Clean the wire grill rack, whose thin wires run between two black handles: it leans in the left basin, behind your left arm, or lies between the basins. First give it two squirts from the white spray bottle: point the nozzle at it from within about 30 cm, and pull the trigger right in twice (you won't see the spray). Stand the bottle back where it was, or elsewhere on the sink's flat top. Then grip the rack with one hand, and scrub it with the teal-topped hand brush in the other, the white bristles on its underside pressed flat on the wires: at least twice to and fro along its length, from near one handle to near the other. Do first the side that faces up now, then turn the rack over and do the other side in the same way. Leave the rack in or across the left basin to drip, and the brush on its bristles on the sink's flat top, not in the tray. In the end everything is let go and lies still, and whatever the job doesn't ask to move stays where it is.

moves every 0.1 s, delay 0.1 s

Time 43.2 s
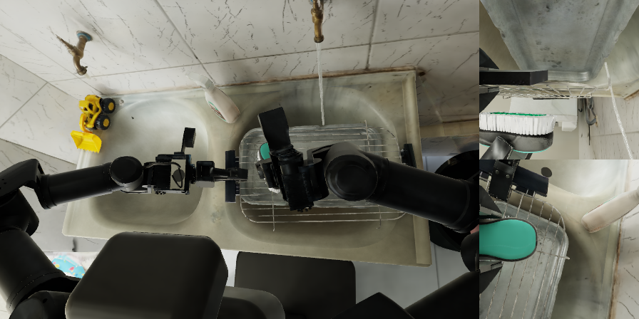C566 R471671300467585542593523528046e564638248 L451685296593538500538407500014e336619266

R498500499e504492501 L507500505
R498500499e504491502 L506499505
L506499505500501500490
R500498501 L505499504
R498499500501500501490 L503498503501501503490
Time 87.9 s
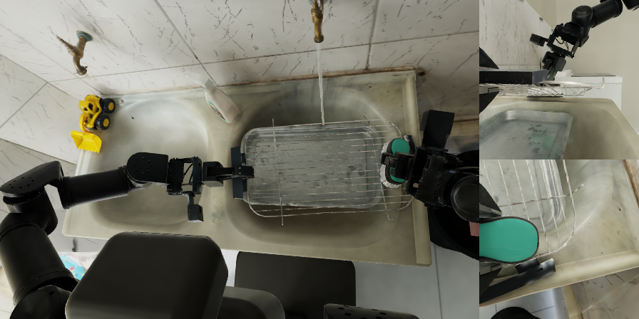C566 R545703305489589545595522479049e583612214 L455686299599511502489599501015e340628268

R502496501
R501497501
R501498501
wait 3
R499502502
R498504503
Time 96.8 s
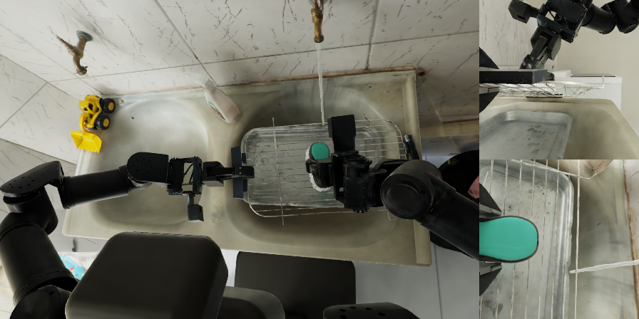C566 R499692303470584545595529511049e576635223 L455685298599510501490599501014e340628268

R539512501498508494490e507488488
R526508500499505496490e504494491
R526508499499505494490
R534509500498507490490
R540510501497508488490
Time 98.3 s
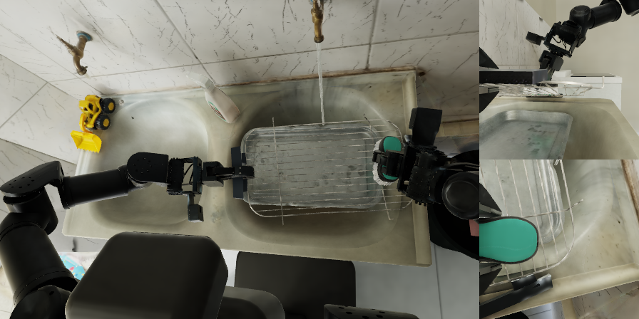C566 R543703306489589545596522481050e582616215 L455685299599510502489599501015e340628268

R500498497503500515490
R488496495502498509490
R476495495500495501490
R463491497501493500490
R472493499502495501490
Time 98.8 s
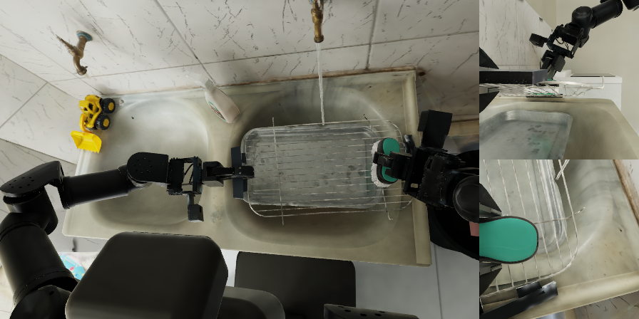C566 R538701305477585546593534485050e583612214 L455685299599510502490599501015e340628268

R472493499502495501490
R468492499501494500490
R460490498501492501490
R472493499501495502490
R472493499502495502490
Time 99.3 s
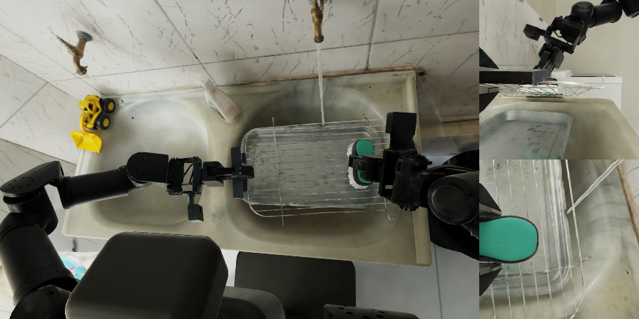C566 R523698304472584546594534495050e581620215 L455685299599510502490599501015e340628268

R467492498502494500490
R460491497501492501490e490532506
R472493498501495502490e492524504
R471493499501495502490
R468493498501494500490
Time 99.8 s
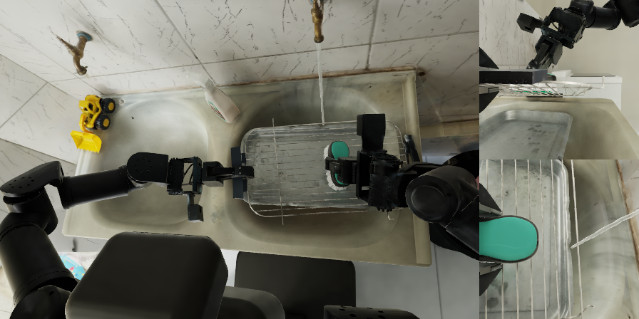C566 R509694304468583545594534504050e578630218 L455686299599511502489599501015e340628268

R460490498502493501490
R472493498501495501490
R472493498501494502490
R468492498502494501490
R461490498502493501490
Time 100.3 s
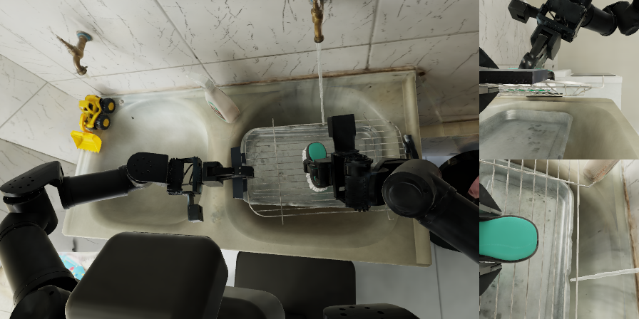C566 R495691303464582544593534514050e573640223 L455686299599511502489599501015e340628268

R472493498501495501490
R472493498501494501490
R469493497501494500490
R465491497501493501490
R472493498501494501490
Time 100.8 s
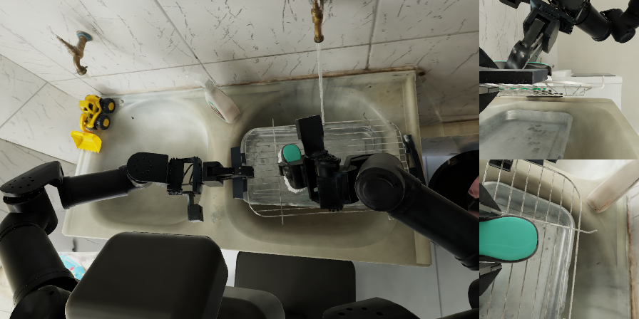C566 R480687302459581542591533524050e566648231 L455686299599511502489599501015e340628268

R479495499501496498490
R483497499501498497490
R483497498501497498490
R486498498501497498490
R489499498501498498490
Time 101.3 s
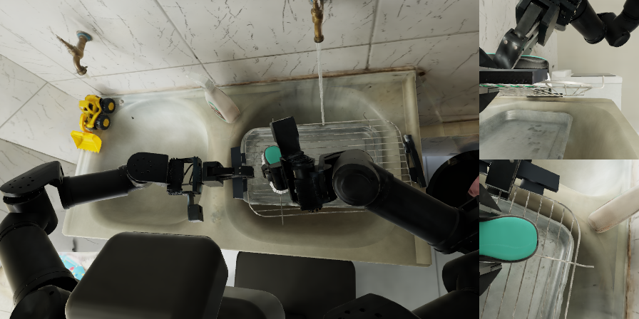C566 R470685302460582542591529530049e560652238 L455686299599511502489599501015e340628268

R491499499501499498490
R492499499500499498490
R492499499500498498490
R492500499
R494500499
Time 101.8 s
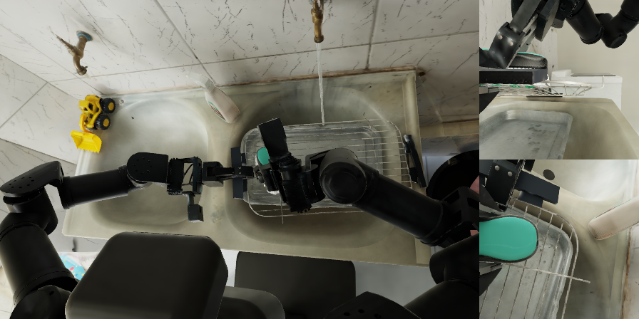C566 R466684301462582542591525533049e557654242 L455686299599511502489599501015e340628268

R497501499
R500501499
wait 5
R515504500499503500490
R530507501498505501490
R539509502498507501490
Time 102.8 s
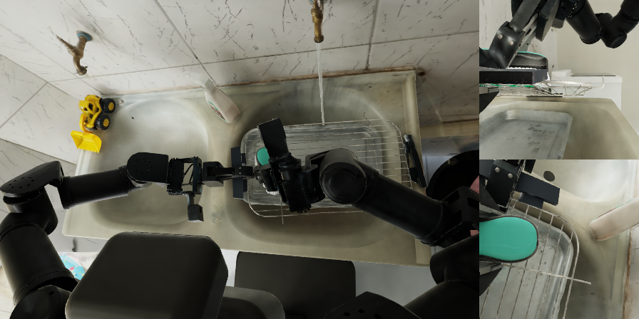C566 R468684301461582541591527531049e558653241 L455686299599511502489599501015e340628268

R527506501499505501490
R527507501499505500490
R532508501499506500490
R539510502499508499490
R526507501499505499490
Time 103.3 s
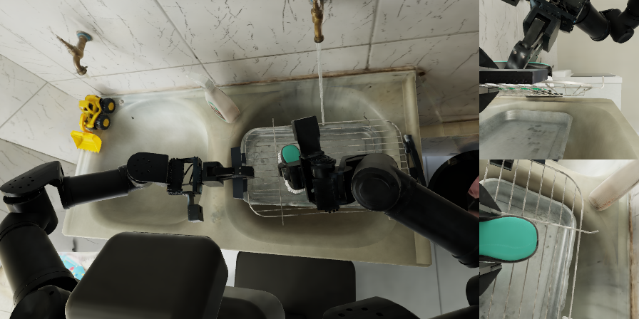C566 R483688302464583543593530521049e567647231 L455686298599511502489599501015e340628268

R526507500499504499490
R532508501499506499490
R540511502498508498490
R527507501499505499490
R527508501499505497490
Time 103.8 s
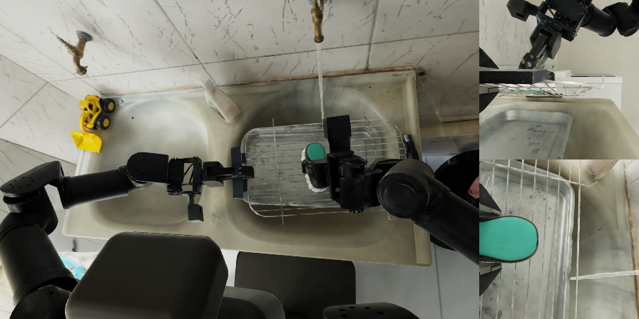C566 R497691303468584544595530512049e574639223 L455685299599510502489599501015e340628268

R532509501499506495490
R539511501499507493490
R525508500499504496490e503495492
R525507500498505494490e501498495
R532508501498506490490
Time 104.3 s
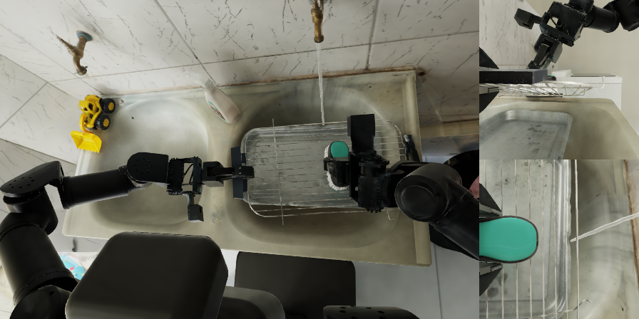C566 R511695304479586546597523502049e577633219 L455686299599511502489599501015e340628268

R538508501498507488490
R524505500499504493490
R523506501499504498490
R531508502498506499490
R540510501498507499490
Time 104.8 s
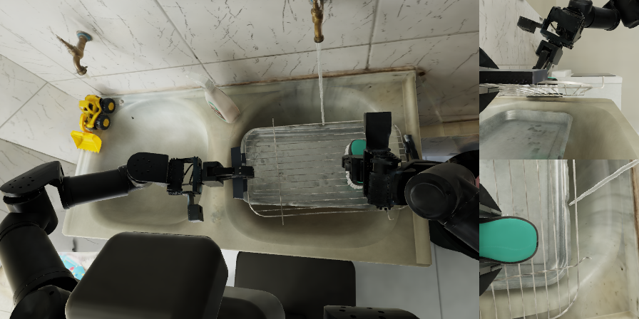C566 R525698305492589545599512493049e579630218 L455686299599511502489599501015e340628268

R527507500499505499490
R528508499499505502490
R530509501500506507490
R540513500499507507490
R527509498499504504490
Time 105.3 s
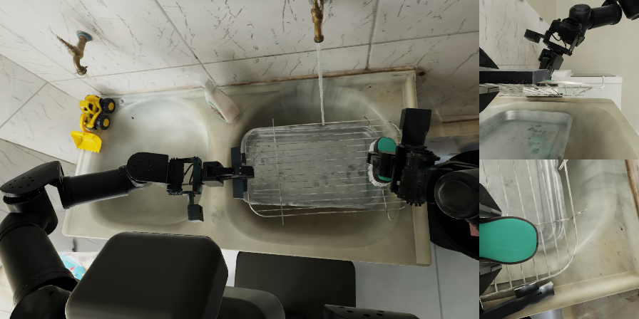C566 R540702306490589545596520483050e581620215 L455686299599511502489599501015e340628268

R512503497501502508490
R498498497503500515490
R487496495502497508490
R474494496501494501490
R461491497502492501490
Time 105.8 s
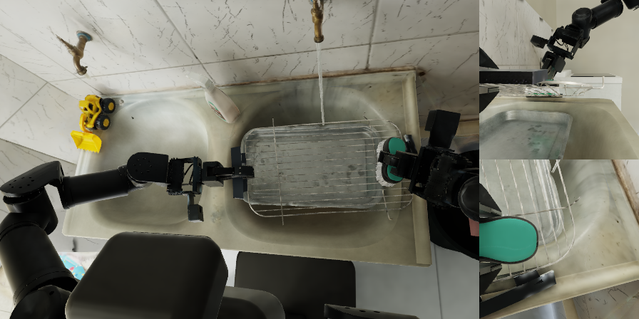C566 R542702305478585547592534482050e583612214 L455685299599510502489599501015e340628268

R470492499502495501490
R470492499501495501490e497520498
R465491499501493501490e495528499
R459489499502492502490
R471492499502494502490
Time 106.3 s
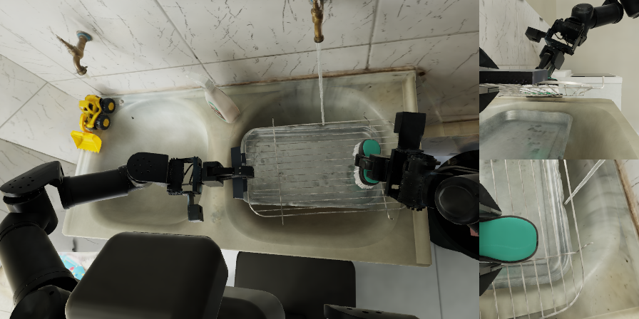C566 R527699304473585546594534492050e581621214 L455685299599511502489599501015e340628268

R471492500502495501490
R466491499502494500490
R457489499502492502490
R471492499502494501490
R470492499502494501490
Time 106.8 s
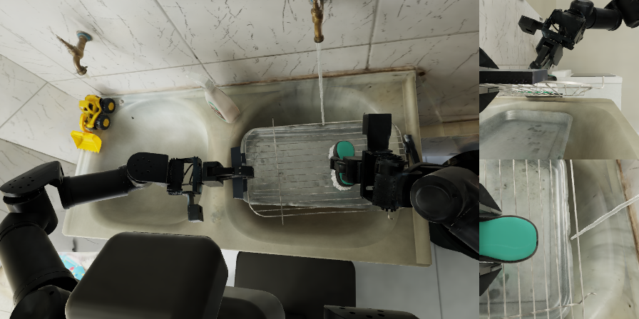C566 R512695304469584545594534502050e578631216 L455686299599511502489599501015e340628268

R466492498502493500490
R459489498502492502490
R471492499501494501490
R471492499501494501490
R466490499502494501490
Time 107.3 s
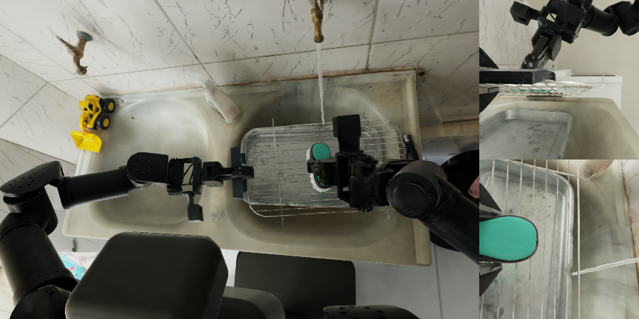C566 R498692303465583543593534512050e574640222 L455686299599511502489599501015e340628268

R460489498502493501490
R471492498502494501490
R471491499502494501490
R467491499502493500490
R460489498502492501490
